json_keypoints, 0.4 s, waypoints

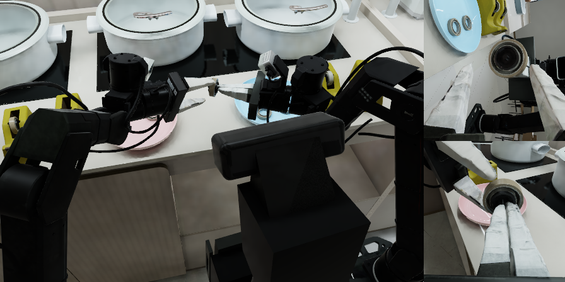R 401 -78 169, 52 86 0, 86 -52 -1, 4. L 406 -38 166, 28 -93 -24, -19 -30 93, 56. Camera -124 101 658, 61 -18 -77, -28 -96 0
{"right": {"points": [339.0, -180.7, 169.6, 391.0, -72.0, 169.2, 411.3, -84.3, 169.0]}, "left": {"points": [373.3, 73.9, 195.5, 399.2, -49.1, 201.4, 413.7, -26.2, 130.9]}}

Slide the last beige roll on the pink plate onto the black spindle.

{"right": {"points": [339.9, -182.2, 170.1, 393.8, -74.5, 170.4, 410.8, -84.9, 170.3]}, "left": {"points": [353.8, 71.6, 235.4, 384.0, -48.4, 212.2, 411.9, -6.2, 155.2]}}
